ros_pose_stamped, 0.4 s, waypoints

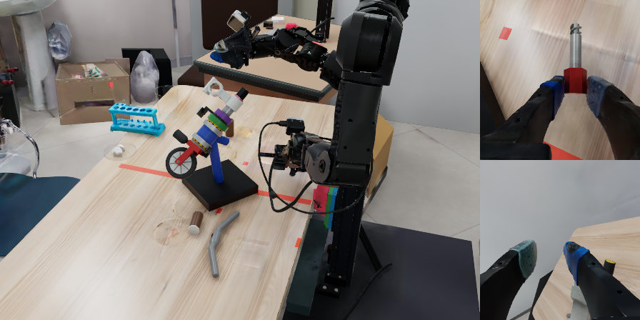R 366 -61 334, 67 74 7, 50 -37 -78, 23. L 179 -65 51, 34 -65 -68, -93 -35 -13, 19. Camera -55 1004 776, 27 -79 -55, -95 -32 0
right_pose: {position: {x: 0.3658, y: -0.0609, z: 0.3337}, orientation: {x: -0.680, y: 0.019, z: -0.473, w: 0.560}}
right_gripper: {position: 0.0232}
left_pose: {position: {x: 0.1793, y: -0.0652, z: 0.0514}, orientation: {x: 0.739, y: -0.542, z: 0.359, w: 0.178}}
left_gripper: {position: 0.0186}

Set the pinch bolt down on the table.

right_pose: {position: {x: 0.3660, y: -0.0608, z: 0.3338}, orientation: {x: -0.680, y: 0.019, z: -0.473, w: 0.560}}
right_gripper: {position: 0.0241}
left_pose: {position: {x: 0.1905, y: -0.1256, z: 0.0332}, orientation: {x: 0.747, y: -0.570, z: 0.272, w: 0.208}}
left_gripper: {position: 0.0000}
